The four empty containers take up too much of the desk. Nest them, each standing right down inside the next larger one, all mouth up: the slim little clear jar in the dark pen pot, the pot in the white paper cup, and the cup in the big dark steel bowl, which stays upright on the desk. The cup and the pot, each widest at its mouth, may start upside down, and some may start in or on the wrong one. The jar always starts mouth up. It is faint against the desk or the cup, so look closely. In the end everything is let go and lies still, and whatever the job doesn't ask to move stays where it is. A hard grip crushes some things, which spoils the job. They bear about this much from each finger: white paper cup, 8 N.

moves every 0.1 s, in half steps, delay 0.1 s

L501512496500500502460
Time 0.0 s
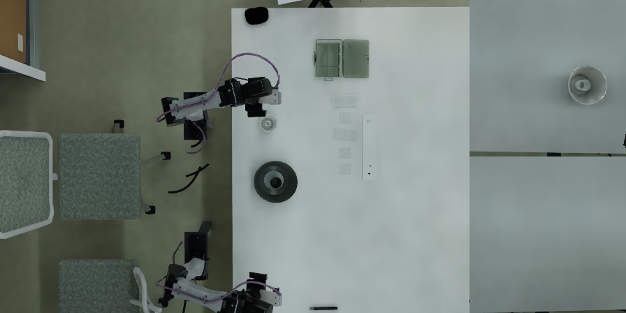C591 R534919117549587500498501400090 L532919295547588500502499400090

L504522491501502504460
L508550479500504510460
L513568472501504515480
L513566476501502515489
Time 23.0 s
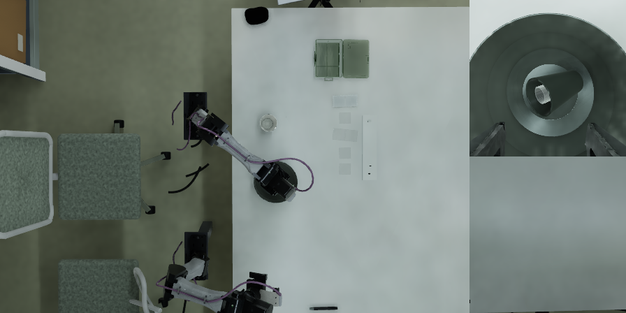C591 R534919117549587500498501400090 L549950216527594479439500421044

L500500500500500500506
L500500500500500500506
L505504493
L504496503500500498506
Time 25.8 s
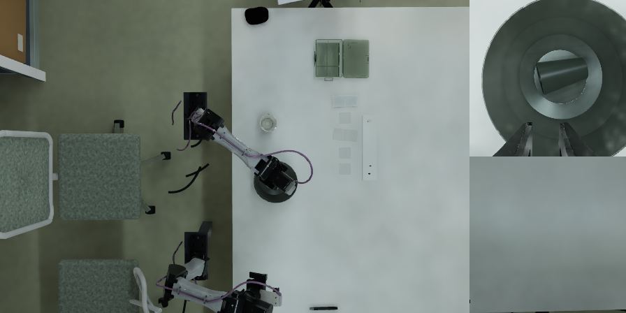C591 R534919117549587500498501400090 L548949219527594480442499419014

hold
L500498500500500500506
hold
L500500500500500500506
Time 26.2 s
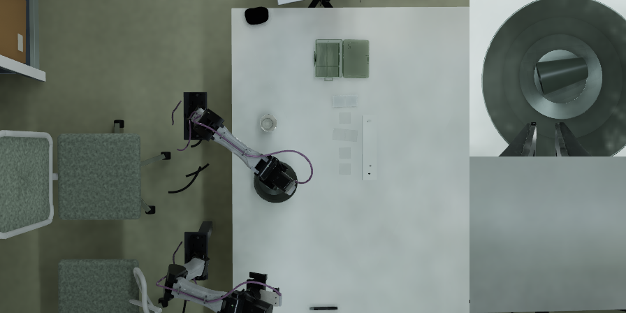C591 R534919117549587500498501400090 L548948219527594480442499419010

hold
L500500502500500500506
hold
L500500502500500500506
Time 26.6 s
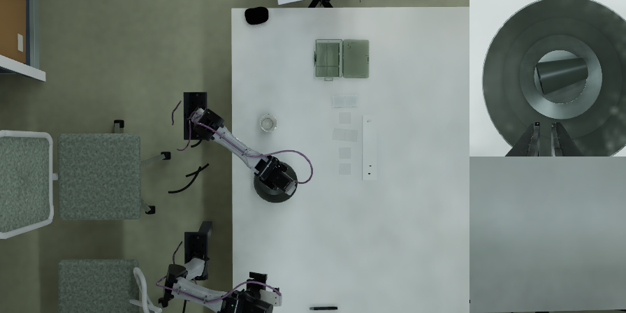C591 R534919117549587500498501400090 L548948219527594480442499419005

hold
L500502500500500500506
hold
L500502500500500500506
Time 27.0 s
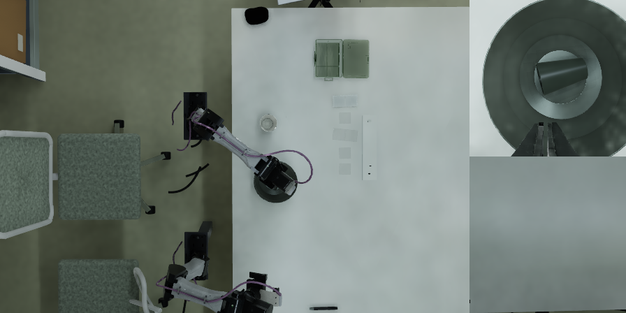C591 R534919117549587500498501400090 L548948219527594480442499419001

hold
L500502500500500500506
hold
R502504511500496502466 L499502504498498502540
R504510521500492502466 L498500508493496503540
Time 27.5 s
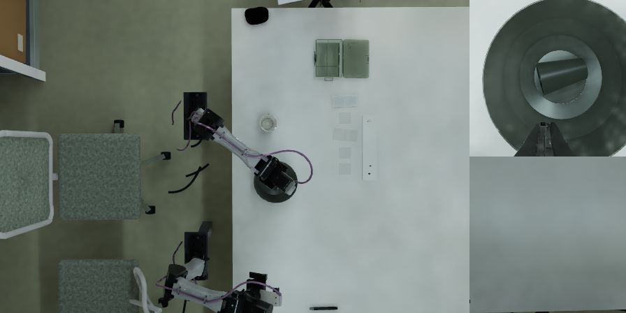C591 R534919117549587500498501400074 L548948219527594480442499419017

R507520548497482504482 L499498516485490505540
R512532567495474505500 L500498520478486508529
R512528563495478505500 L499498514476488508520
R515526562495478503500 L500496508474486509506
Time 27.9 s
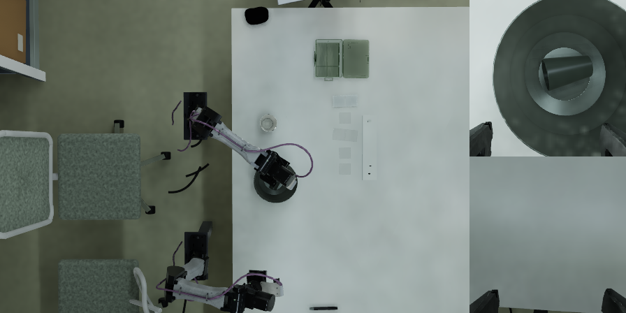C591 R535923127545589506513500401056 L548947224527593476447494415067

R519528563493478503500 L499496506469486510500
R519536573493474505500 L498496508467484512500
R516530556495482505500 L499498504472488509500
R518528554495484503500 L498494502472488509500
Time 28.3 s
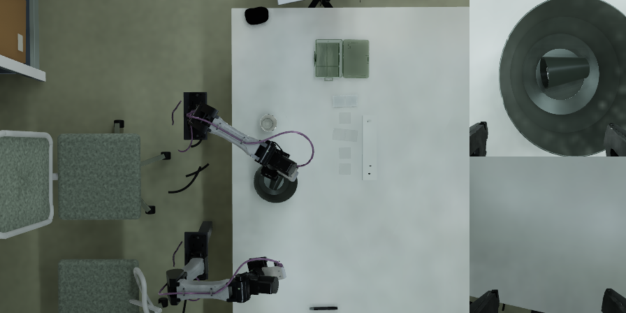C591 R537928139541590511528499404056 L548946228526591467455481413067

R517530558495482503500 L498494500470488509500
R518536575495474505500 L498494508468486510500
R515530558495480505500 L501496504472488509500
R517530558495480505500 L502492502470488509500
